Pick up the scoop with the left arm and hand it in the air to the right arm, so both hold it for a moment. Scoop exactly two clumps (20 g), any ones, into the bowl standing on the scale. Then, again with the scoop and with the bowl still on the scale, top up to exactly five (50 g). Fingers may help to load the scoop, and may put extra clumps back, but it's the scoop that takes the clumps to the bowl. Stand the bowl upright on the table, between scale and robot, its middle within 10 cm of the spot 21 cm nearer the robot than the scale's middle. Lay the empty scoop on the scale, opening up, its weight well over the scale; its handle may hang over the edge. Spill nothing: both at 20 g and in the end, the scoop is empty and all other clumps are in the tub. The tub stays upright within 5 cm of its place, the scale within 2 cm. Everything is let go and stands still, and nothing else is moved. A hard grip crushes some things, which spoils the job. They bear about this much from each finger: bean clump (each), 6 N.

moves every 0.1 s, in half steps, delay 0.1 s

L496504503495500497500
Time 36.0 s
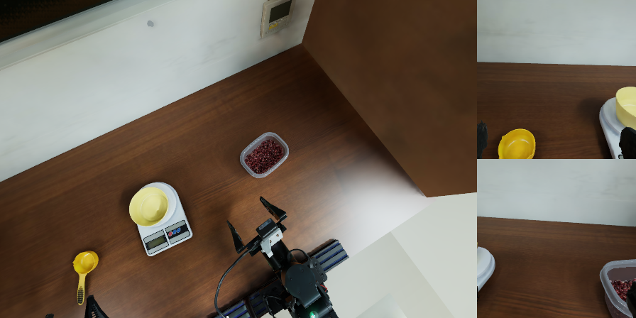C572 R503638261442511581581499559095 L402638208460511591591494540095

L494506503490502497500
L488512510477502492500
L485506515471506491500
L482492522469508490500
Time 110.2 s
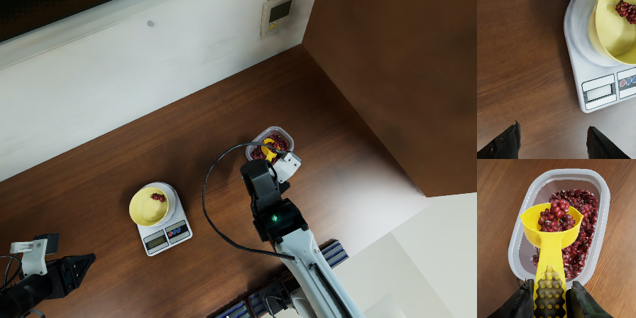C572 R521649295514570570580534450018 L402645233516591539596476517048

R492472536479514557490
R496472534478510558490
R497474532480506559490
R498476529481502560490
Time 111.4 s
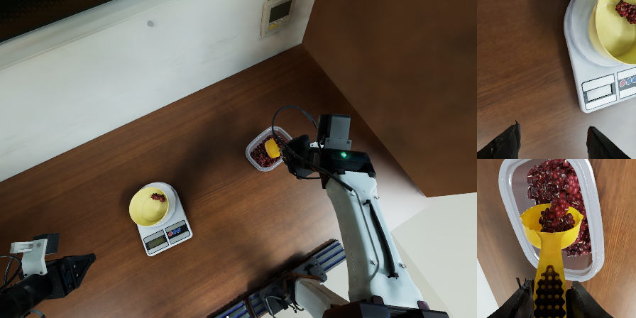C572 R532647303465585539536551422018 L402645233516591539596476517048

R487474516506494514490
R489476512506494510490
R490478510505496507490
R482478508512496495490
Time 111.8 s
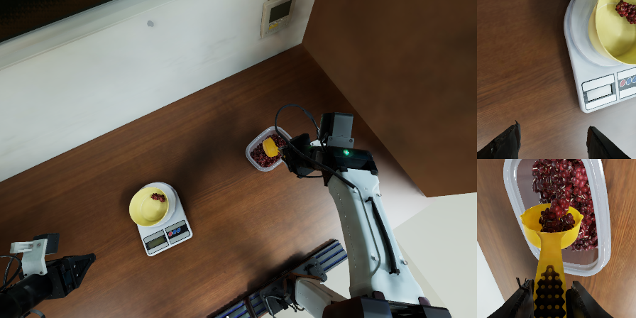C572 R532647303461584539535552422018 L402645233516591539596476517048

R473476504517496482490
R467478498521498468490
R469484486522500462490
R478492486521504457490
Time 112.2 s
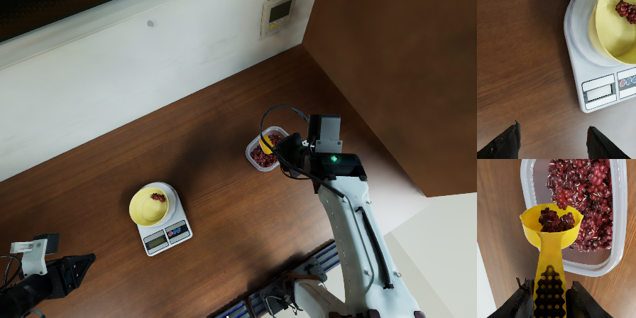C572 R527645304467584543542554428018 L402645233516591539596476517048

R485500485520508454490
R490504490521510452490
R494506490523510453490
R499506488525508452490
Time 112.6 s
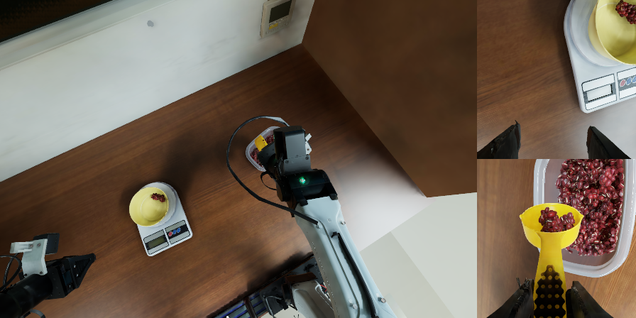C572 R520646301487583554559550437018 L402645233516591539596476517048

R504506488527506453490
R509506487527500453490
R512506486529496454490
R515506485529492454490
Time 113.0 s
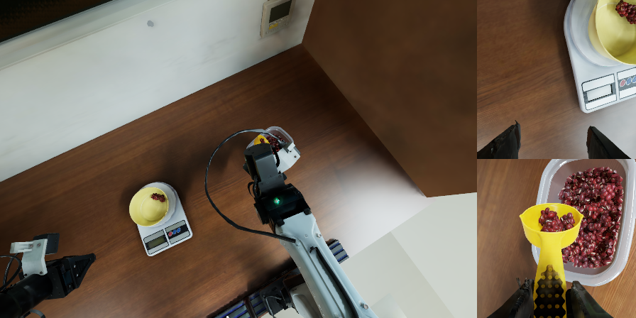C572 R517648299504575566570545445018 L402645233516591539596476517048

R515506485530490452490
R517510484528490451490
R517512484526488451490
R521512486524488451490
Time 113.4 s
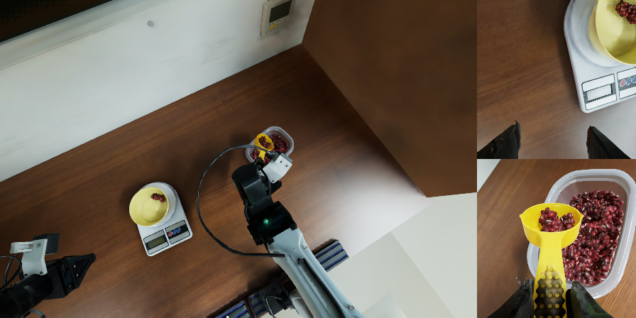C572 R516651297512562577581539456018 L402645233516591539596476517048

R521510486522490455490
R520508488516492461490
R517512489513492462490
R515516492511492463490
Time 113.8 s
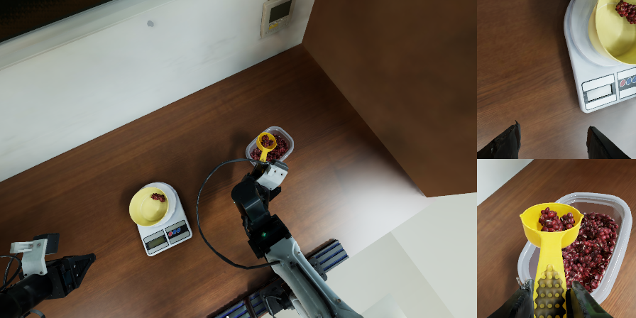C572 R517652296517545588590528468018 L402645233516591539596476517048

R514524491508492464490
R514524491503494468490
R511522492502494471490
R507516495500496479490
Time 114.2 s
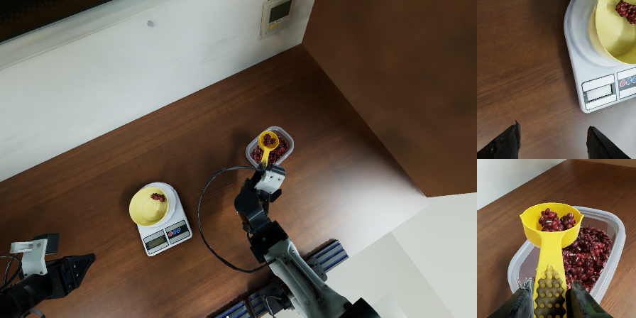C572 R519654295519535592595518473018 L402645233516591539596476517048

R505514496497496485490
R502510496498498492490
R499506497
R499506497
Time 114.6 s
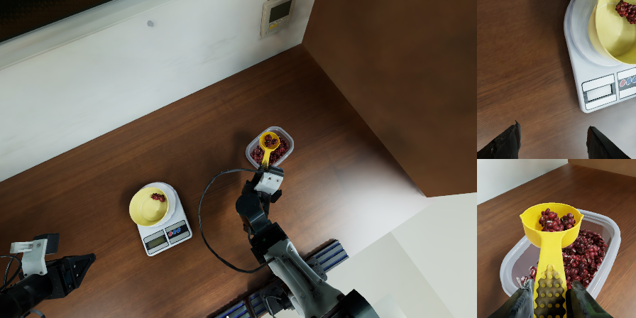C572 R520654295520533592596512475018 L402645233516591539596476517048

R499508497
R501508498
R501508498
R501508498
R500506500
R500506500
R500506500
R500506500
R500504500
R500504500
R500504500
R500504500
R500504500
R500504500
hold
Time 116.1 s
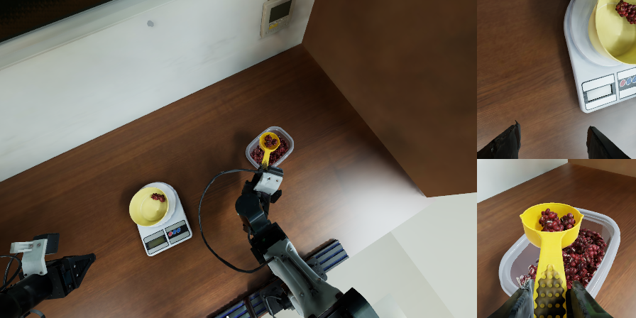C572 R520655295520533592596511475018 L402645233516591539596476517048

hold
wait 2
R491494495497506501490
R481486492495510504490
R460458495496524512490
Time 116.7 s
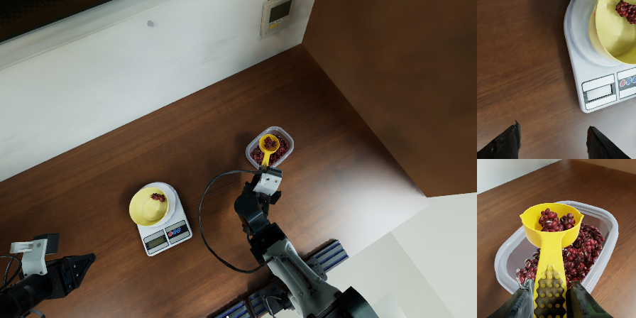C572 R520658293522538590596506474018 L402645233516591539596476517048

R441416505507538524490
R430394504516544534490
R430394499520546540490
R449420502521538536490
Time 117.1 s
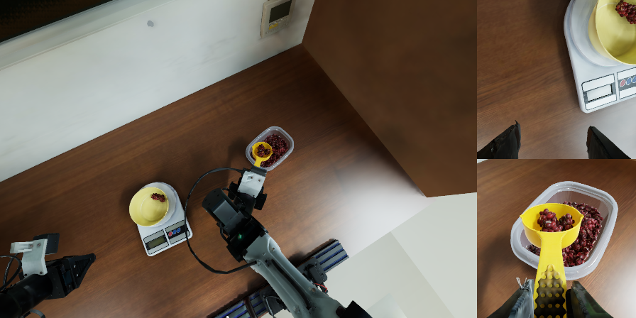C572 R511653289533548581593498464018 L402645233516591539596476517048

R444436495521526538490
R438448481512514533490
R434452479509508530490
R427456475506502531490
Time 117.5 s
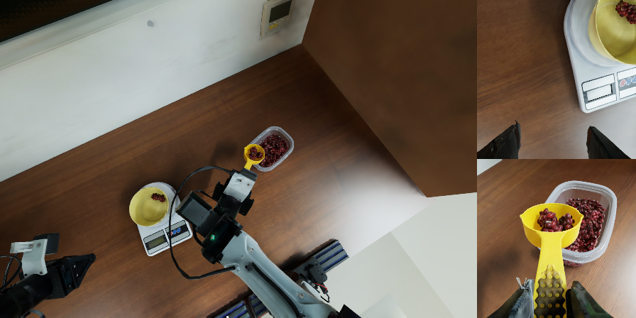C572 R502647285535551579589508455018 L402645233516591539596476517048

R424464469501496528490
R422470463498490529490
R420472462495488527490
R421474458491486525490
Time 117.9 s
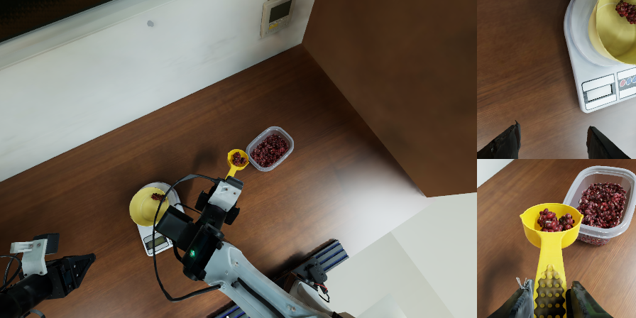C572 R491643279525555579590516460018 L402645233516591539596476517048

R423472461491486525490
R421474460491486525490
R421476458488484523490
R424476460489486521490
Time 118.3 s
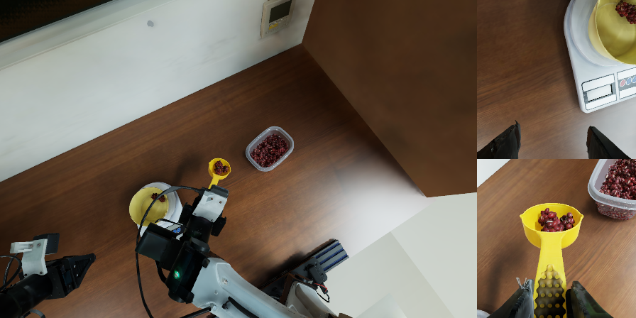C572 R479641272512561578592522468018 L402645233516591539596476517048

R422478459489484521490
R419478457489484521490
R426478461488484518490
R424476460487484520490
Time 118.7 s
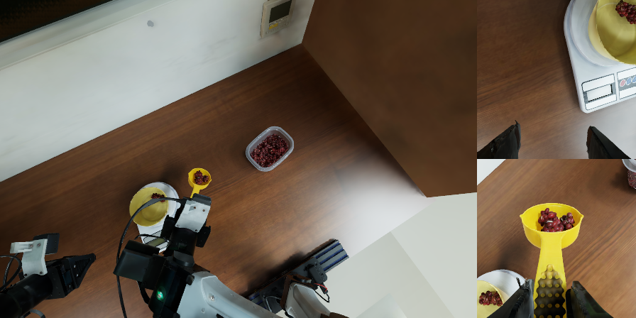C572 R468640265499566575593528476018 L402645233516591539596476517048

R421476456485482519490
R427478459486482518490
R422480459486482518490
R418478459485480519490
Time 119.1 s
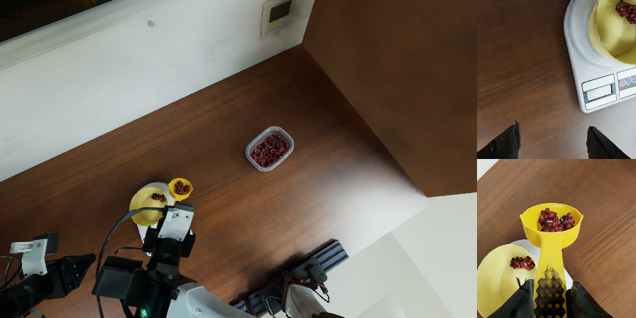C572 R458638258487571569593533483018 L402645233516591539596476517048

R421478460488482518490
R420478459485480519490
R413478458482476522490
R433478469485482519490
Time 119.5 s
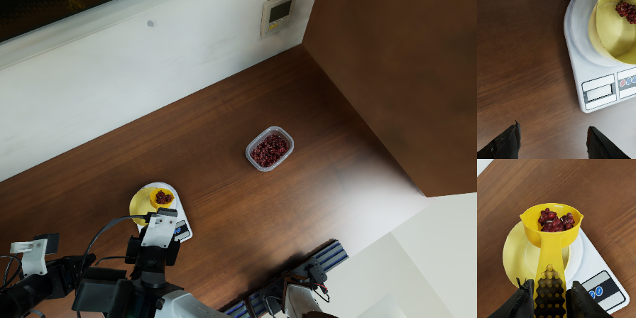C572 R446638253475574563591540489018 L402645233516591539596476517048

R448484475479484518490
R451486481473484522490
R463492494464488526490
R478496507457492529490
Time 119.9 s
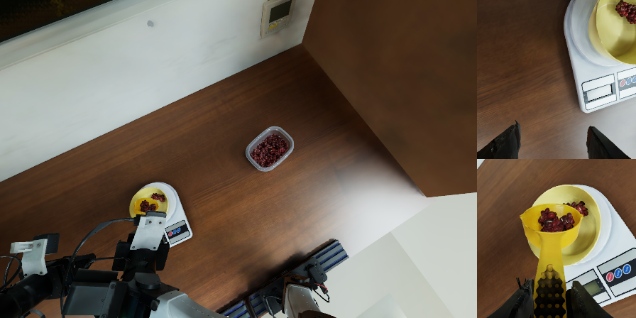C572 R439638249464577552588547492018 L402645233516591539596476517048

R494504515453494529490
R506512510449494527490
R512510507447492528490
R509500505446492533490
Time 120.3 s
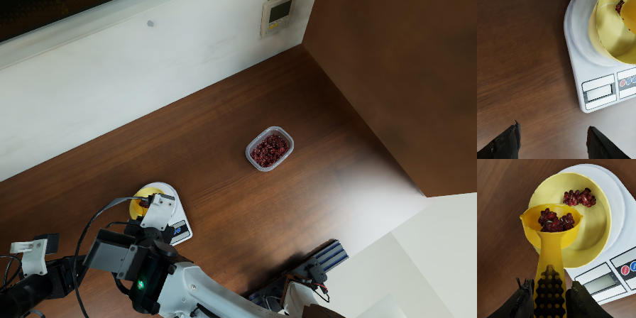C572 R439643255454582535582554479018 L402645233516591539596476517048

R507490504445492534490
R508482502445492534490
R505478503445492536490
R505480503445492536490
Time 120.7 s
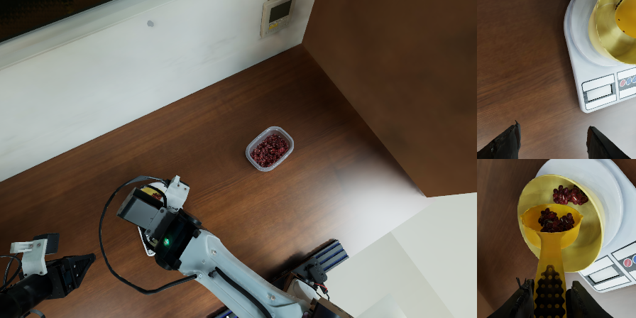C572 R442645260445582518575557466018 L402645233516591539596476517048

R505486503443492535490
R506496501442492533490
R504504500441492530490
R503504499443490531490
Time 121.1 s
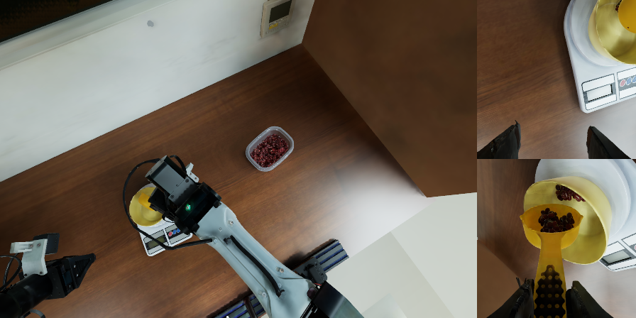C572 R445645266432573497564558450018 L402645233516591539596476517048

R500492496454492527490
R498480492464492524490
R491450484483494516490
R489430483497494505490
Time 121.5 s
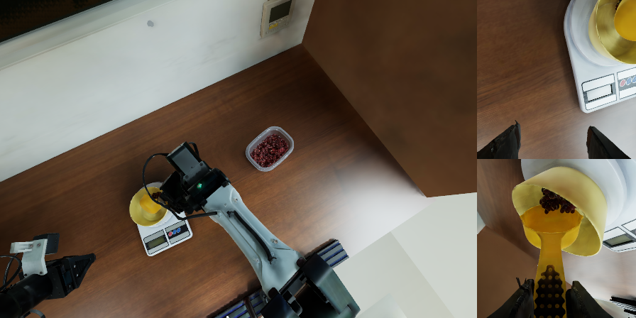C572 R447647267426565482560552440018 L402645233516591539596476517048

R488406484513494500490
R484382492530494500490
R499384497540486501490
R516398508545478501490
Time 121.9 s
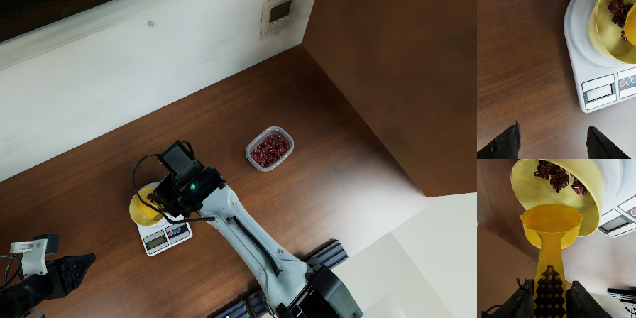C572 R447639264430569481564550442018 L402645233516591539596476517048

R534424521547470500490 L507508513
R545440526549462501490 L513514527
R548446530546462502490 L521526550
R543446530545464506490 L531538564
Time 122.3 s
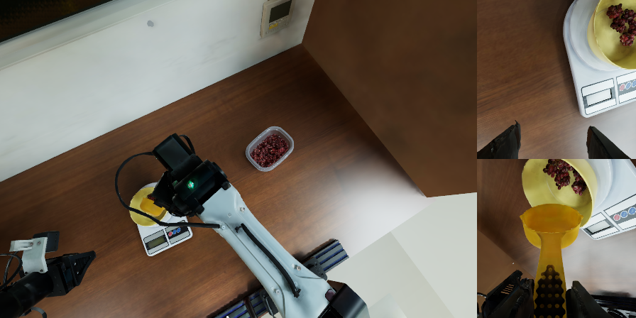C572 R452633265436575483573553457018 L402644235515590541596477517048

R537450524540464505490 L533540570494498499500
R533454520536468505490 L527530569
R526456519533472506490 L520520565499494502500
R521460516528476506490 L515516558501494503500
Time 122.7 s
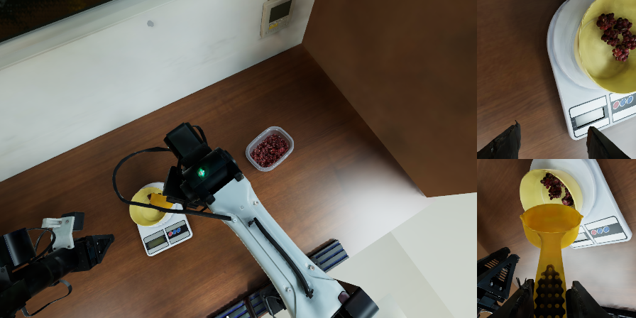C572 R460630268440579485580557481018 L409652245517591538596475515048

R518460512524480506490 L512514550501494503500
R514460512520484506490 L510512541
R510462510517488507490 L506508535
R509462509514490508490 L505506532
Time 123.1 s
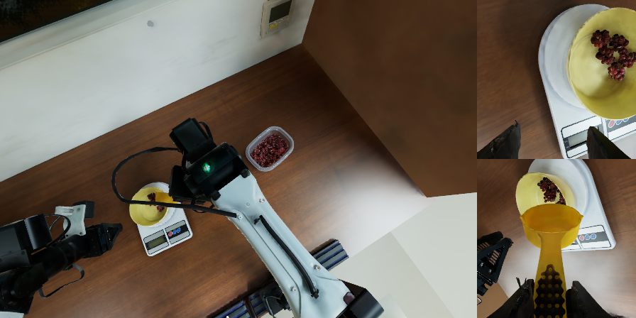C572 R463629270442581486582557493018 L411655251517591538596476516048

R510466507512492507490 L505506530
R508464506511494506490 L506506531
R508464506511494506490 L505506530
R508462506511494506490 L505506530
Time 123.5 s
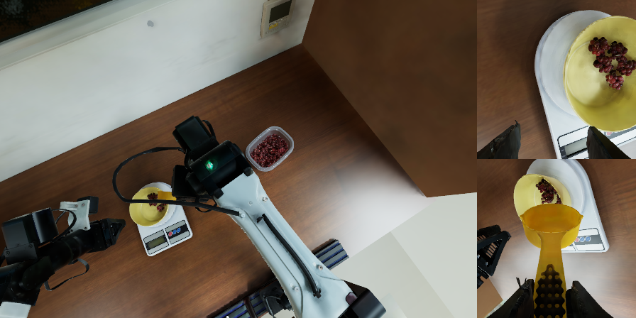C572 R464629270443581487582557498018 L413656254516591538595476517048

R508464506511496506490 L504504527
R503464506510496507490 L502502522
R501466503508498506490 L501500519
R501464503505498507490 L500500516
